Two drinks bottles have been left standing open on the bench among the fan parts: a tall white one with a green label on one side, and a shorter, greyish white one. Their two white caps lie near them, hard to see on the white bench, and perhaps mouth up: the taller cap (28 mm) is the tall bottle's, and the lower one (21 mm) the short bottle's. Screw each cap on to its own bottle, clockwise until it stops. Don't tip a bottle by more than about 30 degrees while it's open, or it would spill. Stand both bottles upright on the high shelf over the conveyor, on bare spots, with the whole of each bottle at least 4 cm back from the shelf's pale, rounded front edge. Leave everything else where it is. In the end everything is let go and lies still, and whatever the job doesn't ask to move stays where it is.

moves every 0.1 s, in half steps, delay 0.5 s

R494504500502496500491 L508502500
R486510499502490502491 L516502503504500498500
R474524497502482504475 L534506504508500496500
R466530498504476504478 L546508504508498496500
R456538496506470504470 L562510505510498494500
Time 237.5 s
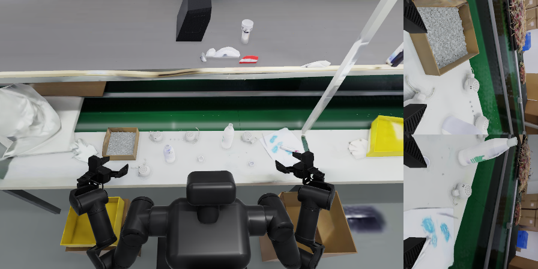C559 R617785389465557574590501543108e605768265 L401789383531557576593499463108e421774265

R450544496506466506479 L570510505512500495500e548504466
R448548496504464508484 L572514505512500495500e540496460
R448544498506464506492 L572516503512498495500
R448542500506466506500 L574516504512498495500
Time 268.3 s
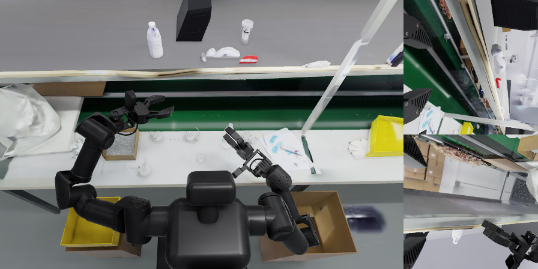C559 R532736401432484572497403476107e612769282 L472713419575528560562501421067e387732317

R528536509471498519500 L523568479498502504500
R528536509469498519500 L523572479496504504500
R528536507469498519500 L525570481496504504500e511530486
R528534507471498517500 L527570479e513534487
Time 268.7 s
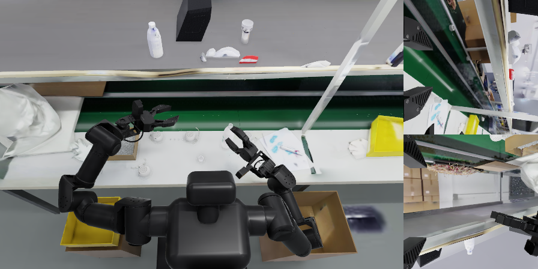C559 R538743403432491573512401499107e614767280 L477726416577530556558500419063e387737313

R528534507471498517500 L527566477496502502500
R530534507471498519500 L525568479496502504500
R530536507469498519500 L527568479
R528536509469498519500 L527570477496504502500
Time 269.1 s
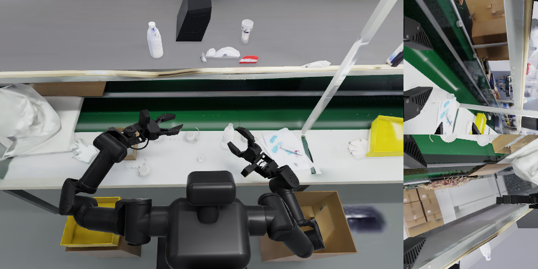C559 R543751404431498573526406521107e615766279 L481740412577533554557501418063e388741309

R528532507471498519500 L527570477496504502500
R528532507471498519500 L527568479496504502500
R528532507471498519500 L525572479496504504500
R528534509471498517500 L525570479
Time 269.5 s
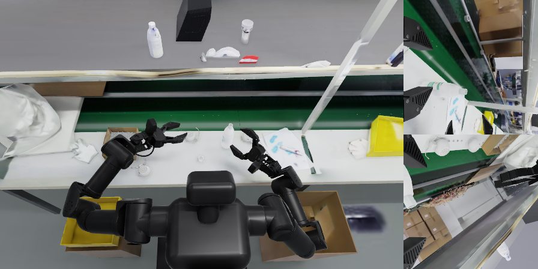C559 R548758406430504571538418542107e617764278 L486753409577535553556501417063e389746306

R528532509471498517500 L525570479496502502500e521534485
R521530511471498519500 L525572479494502502500e523536487
R517532515471500519500 L525570479496502502500
R507534518471500519500 L523570479496502502500
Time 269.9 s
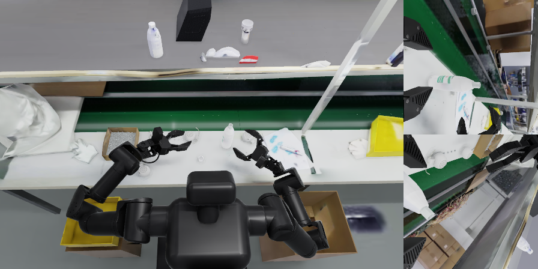C559 R553765407427509568548436560107e618763279 L491767405577538551555501416063e392751303

R501536520471500519500 L523572479496502502500
R493532522473502515500 L519566483
R491526520477502511500 L517556485
R489518518483502511500 L513548489
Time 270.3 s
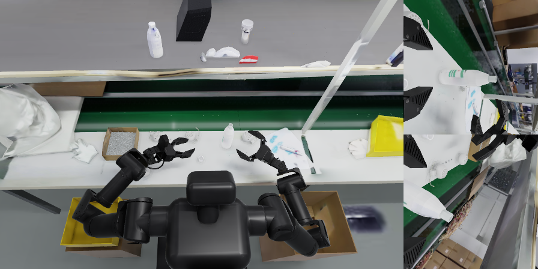C559 R559772409425514565555458572107e619763281 L496780401577540549553501415063e395757301

R494508510492502506500 L508528492
R494508508494500504500 L506524494
R496508510492500506500 L504524496
R496508510492502506500 L506526492
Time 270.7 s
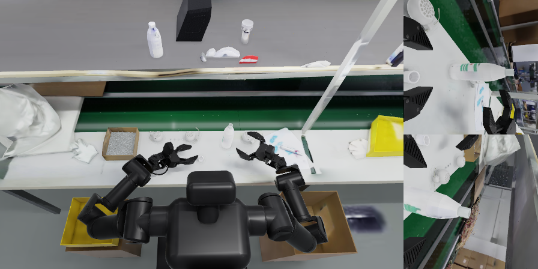C559 R559780412424518562560481578107e619764284 L500793398577542548553501415063e398761299

R494506508494502506500 L506520494
R494504506494500504500 L504516494
R498502504 L502514496
R498500504498500502500e492506504 L502514496e510510494
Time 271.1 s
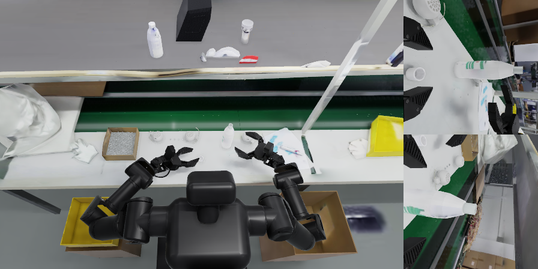C559 R558783415424520562561490579107e618764287 L501799397577542548553500415063e400763298

R496504504496500504500e490508504 L504512496
R498502508 L502512498
R500500508498502504500 L500512498
L502510496
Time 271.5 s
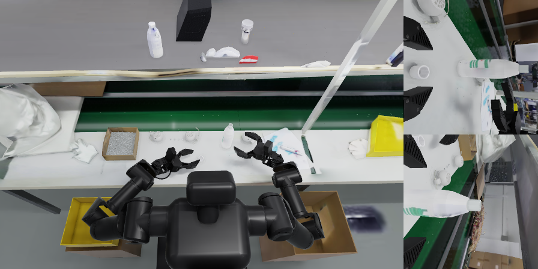C559 R557785416424521561562496578107e617765288 L502802396577542548553500415063e401764297

L502506496
hold
hold
hold
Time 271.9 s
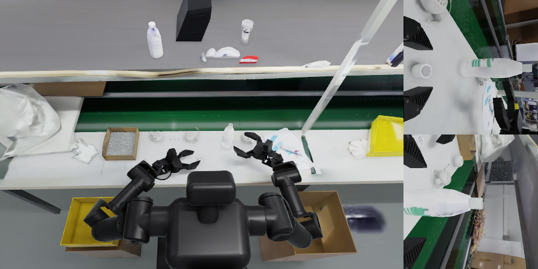C559 R557786417424521561562499578107e616766289 L503804396577542548553500415063e403766297

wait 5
R490502506 L506510500
R481506513 L512518503
R467508524500498498495 L520526505498502500494
R456510534500498498495 L522528509500502500494
R452508538500500500485 L520526511500500500488
R452510538500500500487 L518524511500500500491
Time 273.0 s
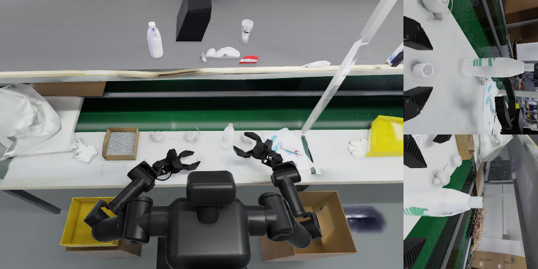C559 R556786417424520561563500578107e615767290 L503805395577542548553500415063e403766297

R463506528500498500485 L514516511500500500491
R473504521500500500490 L510512508500500500494
R487502511502500500460 L504504506500500500460
R496502502502500500460 L502500502500500500460
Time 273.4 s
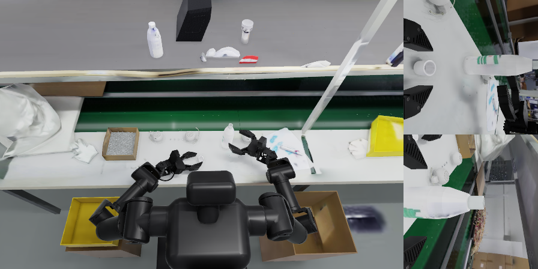C559 R549788423424521561563500578103e612769295 L507811396578542547552500414058e407769298

R502500500500500500460 L500498502500500500463
R500500500500500500460 L500498502500500500474
R500498498500500500460 L500486502500500500474
R500496498500500500460 L500472502500500500474
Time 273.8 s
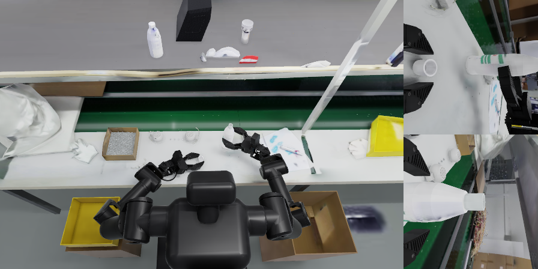C559 R543790428424521561563500578084e608771301 L509814398578542547552500414043e410771300

R502492500500500500460 L498448504504498498490
R504488500 L496434506508498498490
R502484500 L494432500514500499490
R502484500 L492432496520500497490e487494477
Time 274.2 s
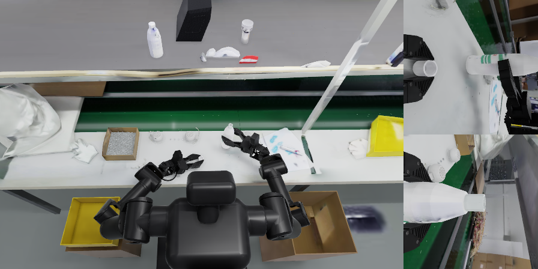C559 R542790428424521561563500578061e607771301 L510814398578542546552499414027e410771300

R500484498 L492434494524500497490e489496471
R500484498 L494432492524500497490
R496482496 L492432492524500497490
R496482494 L490432492524500497490
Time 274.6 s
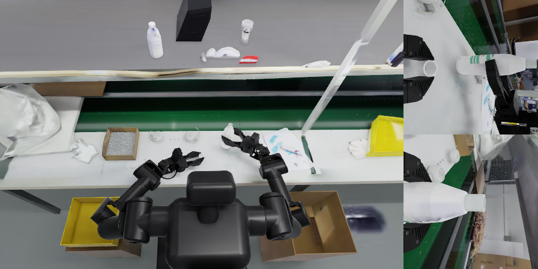C559 R542789428424521561562501578060e608771301 L510804398578540548552502415027e408769299

R494480492 L490436494524500499490
R492480490 L492434494526500499490
R490482490 L492432492526500497490
R491484488 L492434492524502497490
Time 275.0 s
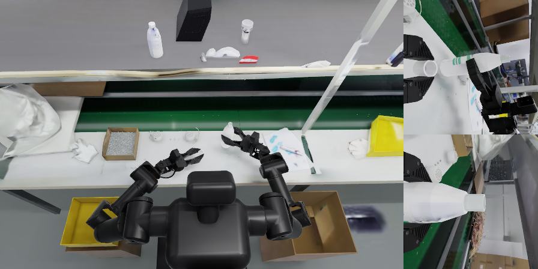C559 R541786427424521561562501578060e608770301 L509790397579530554552515416027e405767295

R489486485 L490434494524502499490e497496486
R487486485e493506486 L490432494526500499490e499500486
R485486485e493506486 L492430492526500497490
R485486485500502500490 L492432492524500497490
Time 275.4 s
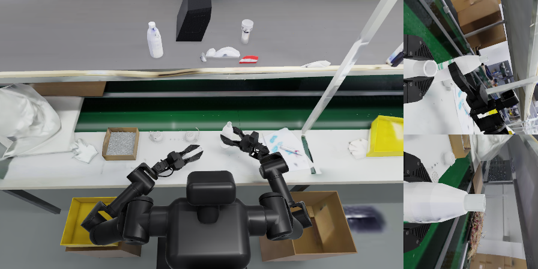C559 R539783426424521561562501578060e609770300 L507776395579518558552530420027e401765292

R487486485 L492434494524500497490
R485486483 L492434494524500497490
R485486483 L492448496520500499490
R485486485 L494462496514500501490
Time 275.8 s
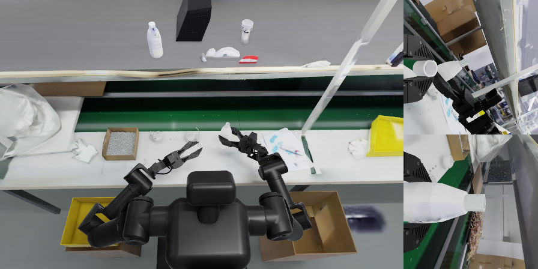C559 R536780423424521561562501578060e609771298 L506763393580506559552543426027e400764290

R483486485 L496480498545496528490
R483488483 L498490500579492556490e487486513
R481488481502502500490 L498496502585492562490e487484515
R481488483 L496494504585490560490
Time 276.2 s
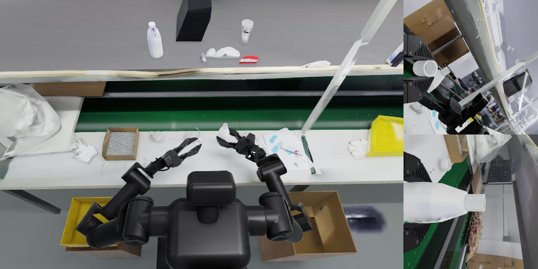C559 R533778420424522562563500577060e608771296 L505750392580494559552554434027e399762290

R481490481 L498492502587490562490
R483490483 L500492498585492562490
R483488483 L500490498585492562490
R483488483 L500490498585492562490
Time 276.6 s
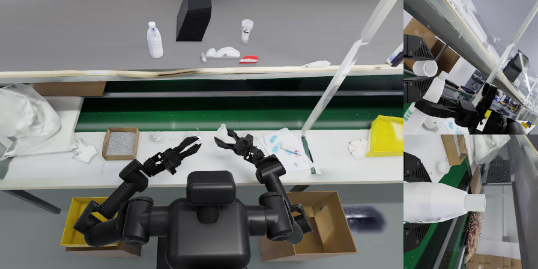C559 R530776417425521562564500577060e608771294 L505747391580492559534587465027e397760291

R483488483 L502490496585494560490
R481488483 L504494494585494562490
R481488483 L508492496552494535490
R483488483500502502490 L514486497520496505490
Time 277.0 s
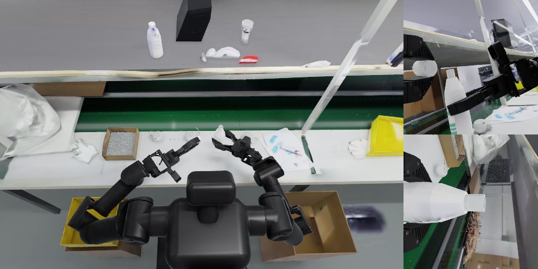C559 R527774414425521563564500577060e607772292 L504747392580492560487595530027e393755293

R485490485 L522482503520492499490
R485490485 L528476507528490499490
R489492487 L530474507530490499490
R490492490 L528476509530490499490
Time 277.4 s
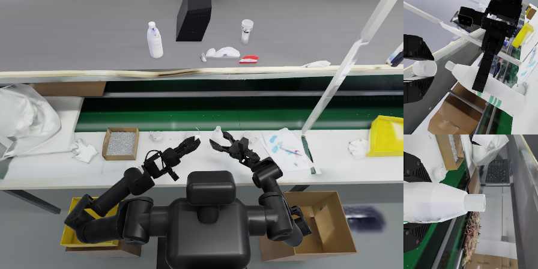C559 R523771411425521563564500577060e607772291 L504746392580491560451547573027e391753293

R490494492 L530478509530490499490
R492494494 L526480507526492499490
R494496496 L518488505516494499490
R498498496 L514490505514494501490
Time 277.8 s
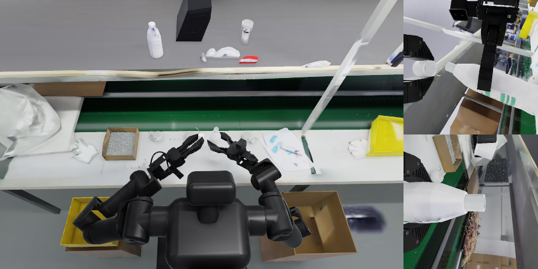C559 R520770408426521564565500576060e606773290 L508742393576481562445531577027e397760293

R498498496 L514488505514496501490
L512488505512496501490
R498498500 L510490504512496501490
R498498498 L508492502510498498490
